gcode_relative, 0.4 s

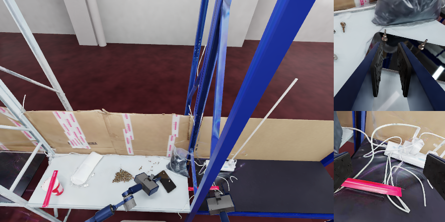R 388 -400 127, 93 -1 -37, 10 -96 27, 86. L 474 -17 55, 57 -59 -57, -66 -74 11, 16. Camera -43 -56 1281, 70 -1 -71, 1 -100 2

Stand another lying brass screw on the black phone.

T2 G91 G1 X14.3 Y40.1 Z-3.2 A6.8 B9.3 C2.4 S15.9
